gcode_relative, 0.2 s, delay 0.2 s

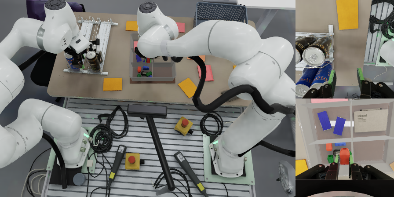R 376 27 115, -1 0 -100, 0 -100 0, 19. L 290 337 190, 0 0 -100, -99 -11 0, 46. Camera -281 -1 1082, 41 2 -91, 6 -100 1

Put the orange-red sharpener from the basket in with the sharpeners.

T1 G91 G1 X0.6 Y-1.7 Z-11.4 A0.0 B0.0 C0.0 S2.6
T2 G91 G1 X0.0 Y0.0 Z0.0 A0.0 B0.0 C0.0 S45.5
